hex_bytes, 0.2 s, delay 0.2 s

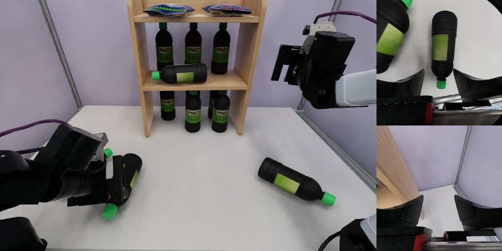R 332 173 591, 26 -5 96, 97 2 -26, 87. L -199 410 315, 14 71 69, 98 -19 0, 81. Camera 459, 0 54 84, 100 -1 0

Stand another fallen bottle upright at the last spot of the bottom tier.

8008008008008008000007E17B985E81E81F7EF14D
